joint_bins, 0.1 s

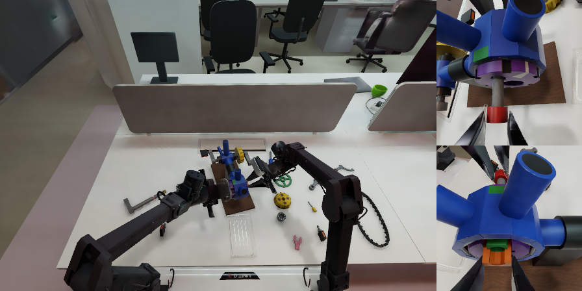R joints 17 115 95 -66 -58 -89, 345 -58 150, -21 83 -51, 97 25 1, 25. L joints -33 73 48 -10 10 52, 310 63 162, 54 -58 -61, -82 -20 -53, 19. Camera -120 72 890, 67 0 -74, -1 -100 0

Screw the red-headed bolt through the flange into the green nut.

128 128 128 128 128 128 0 126 129 128 131 126 127 0
